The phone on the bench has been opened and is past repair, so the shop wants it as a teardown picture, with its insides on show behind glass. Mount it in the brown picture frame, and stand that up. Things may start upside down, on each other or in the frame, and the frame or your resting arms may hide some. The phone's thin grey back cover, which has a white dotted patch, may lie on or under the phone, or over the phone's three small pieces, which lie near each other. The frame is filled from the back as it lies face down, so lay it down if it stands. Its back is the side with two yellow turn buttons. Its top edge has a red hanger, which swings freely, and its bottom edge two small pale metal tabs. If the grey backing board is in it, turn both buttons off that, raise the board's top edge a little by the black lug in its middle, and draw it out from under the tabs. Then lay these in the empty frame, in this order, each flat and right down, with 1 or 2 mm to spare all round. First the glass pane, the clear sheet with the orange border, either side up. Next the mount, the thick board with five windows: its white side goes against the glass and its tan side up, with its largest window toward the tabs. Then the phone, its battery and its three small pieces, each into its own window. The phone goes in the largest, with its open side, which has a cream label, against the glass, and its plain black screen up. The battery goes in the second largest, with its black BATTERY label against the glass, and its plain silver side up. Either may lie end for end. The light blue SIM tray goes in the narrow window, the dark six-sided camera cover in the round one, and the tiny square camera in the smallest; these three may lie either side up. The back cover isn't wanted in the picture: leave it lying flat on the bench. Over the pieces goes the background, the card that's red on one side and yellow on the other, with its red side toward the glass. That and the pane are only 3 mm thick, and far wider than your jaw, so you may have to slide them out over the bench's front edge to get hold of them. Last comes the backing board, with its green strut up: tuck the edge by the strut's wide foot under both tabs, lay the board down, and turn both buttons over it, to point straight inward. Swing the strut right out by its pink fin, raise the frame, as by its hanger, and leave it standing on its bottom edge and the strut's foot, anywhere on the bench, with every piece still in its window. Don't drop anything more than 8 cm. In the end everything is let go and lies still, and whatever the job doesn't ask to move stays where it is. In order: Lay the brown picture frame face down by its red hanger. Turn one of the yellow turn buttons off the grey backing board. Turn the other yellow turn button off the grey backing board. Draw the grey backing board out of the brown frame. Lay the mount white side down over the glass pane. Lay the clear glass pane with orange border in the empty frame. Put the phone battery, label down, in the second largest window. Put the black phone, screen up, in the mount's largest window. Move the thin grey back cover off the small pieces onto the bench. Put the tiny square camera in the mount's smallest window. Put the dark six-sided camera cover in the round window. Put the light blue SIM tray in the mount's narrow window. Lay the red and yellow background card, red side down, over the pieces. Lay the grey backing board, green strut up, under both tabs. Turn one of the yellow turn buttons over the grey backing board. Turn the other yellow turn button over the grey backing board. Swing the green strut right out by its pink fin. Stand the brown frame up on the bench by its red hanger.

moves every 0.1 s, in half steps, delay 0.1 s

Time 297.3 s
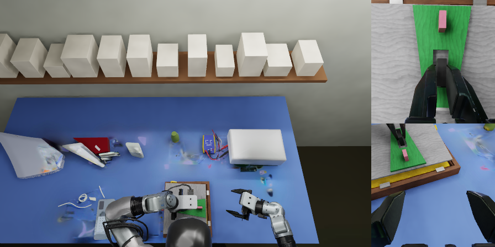C563 R543756290419551528533500595075e585722232 L501762285546589498500497400010e443717275

L503492514500494496491
L503492512500494496491
L503492512502494496491
L503492512502494496491
L503492512500494496491
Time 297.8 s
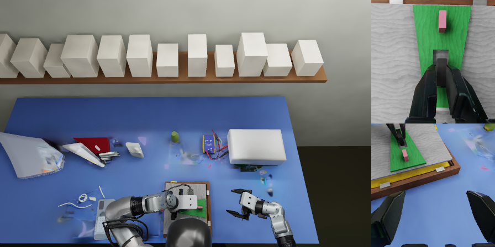C563 R543756290419551528533500595075e585722232 L501762285546589498500498400010e443717275

L505490512500494496491
L505490512500494494491
L505490512500494494491
L503490514502494494491
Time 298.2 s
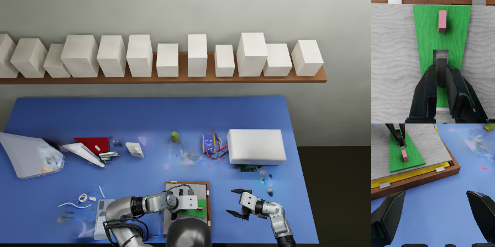C563 R543756290419551528533500595075e585722232 L501762285546589498500497400010e443717275

L503490514502494496491
L503490514502494496491
L503492512500494496491
L505490514500494494491
